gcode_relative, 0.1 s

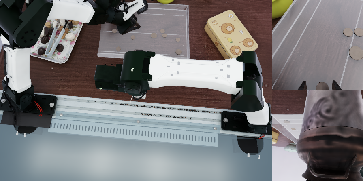R 141 -3 165, 70 -9 -71, 5 100 -8, 17. L 363 40 27, 30 -63 -71, -90 -43 1, 35. Camera -166 5 817, 30 1 -95, 9 -100 2

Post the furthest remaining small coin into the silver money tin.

T1 G91 G1 X-0.5 Y0.6 Z-0.2 A0.0 B0.0 C0.0 S12.4
